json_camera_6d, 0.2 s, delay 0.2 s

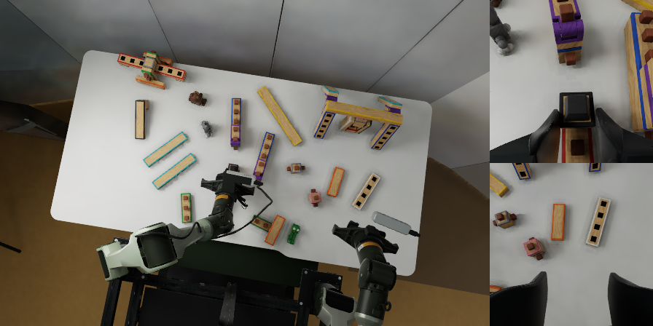R 308 166 1044, 12 -32 94, 95 31 -2, 46. L -40 28 1252, 12 -62 78, 99 16 -2, 31. Camera 1295, 0 -11 -99
{"right": {"position": [0.308, 0.166, 1.044], "rotation": [0.284, -0.896, -0.341, 0.952, 0.307, -0.016], "gripper": 0.046}, "left": {"position": [-0.040, 0.028, 1.252], "rotation": [0.114, -0.768, -0.630, 0.986, 0.163, -0.021], "gripper": 0.031}}

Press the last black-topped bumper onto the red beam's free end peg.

{"right": {"position": [0.308, 0.166, 1.044], "rotation": [0.284, -0.896, -0.340, 0.951, 0.307, -0.015], "gripper": 0.047}, "left": {"position": [-0.040, 0.029, 1.256], "rotation": [0.118, -0.768, -0.630, 0.986, 0.165, -0.017], "gripper": 0.000}}
